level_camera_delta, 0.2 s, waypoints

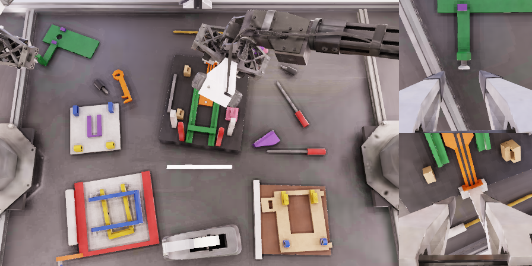R 54 687 377, -18 96 21, -90 -24 35, 23. L -381 705 406, 13 92 37, 93 1 -35, 31. Camera 798, 1 96 30, 100 -1 0

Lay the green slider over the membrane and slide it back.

R520478509509513518499 L500504496499500500501
